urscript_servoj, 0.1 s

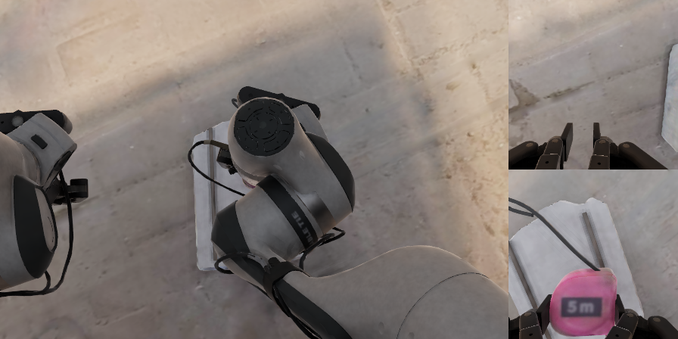R joints 10 13 15 -126 -6 138 53, 504 -10 143, 0 -2 -100, -43 -90 2, 68. L joints -10 0 18 -130 0 130 13, 508 310 218, -1 0 -100, -10 -99 0, 26. Camera 351 31 1180, 16 -3 -99, -17 -99 0
servoj([0.1700, 0.2274, 0.2565, -2.1966, -0.1006, 2.4076, 0.9313]) # right
rq_move(62) # right
servoj([-0.1770, -0.0032, 0.3196, -2.2752, 0.0076, 2.2641, 0.2327]) # left
rq_move(179) # left

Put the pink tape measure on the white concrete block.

servoj([0.2062, 0.1967, 0.2746, -2.2485, -0.0767, 2.4261, 1.0452]) # right
rq_move(176) # right
servoj([-0.1755, -0.0252, 0.3211, -2.2894, 0.0100, 2.2592, 0.2512]) # left
rq_move(180) # left
